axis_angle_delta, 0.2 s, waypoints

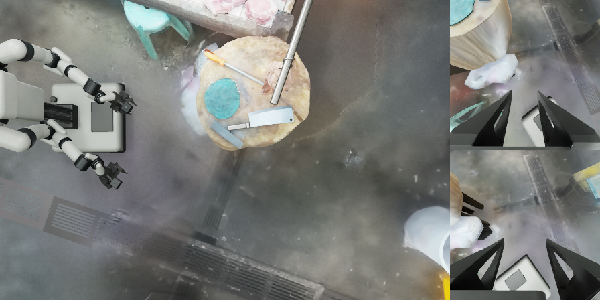R 449 -371 76, 47 -35 -81, -60 -80 -1, 76. L 513 -22 87, 51 -35 -79, -58 -82 -1, 45. Base. Camera 1034 -234 2003, -3 0 -100, 100 -1 -3

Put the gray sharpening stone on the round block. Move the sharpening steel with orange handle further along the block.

right position: 0.0 0.0 0.0; rotation: -0.90 0.43 -0.07 0.1; gripper: 7.5
left position: 0.1 -0.2 -0.4; rotation: -0.89 -0.27 -0.36 0.3; gripper: 4.6
base: 0.0 0.0 0.0
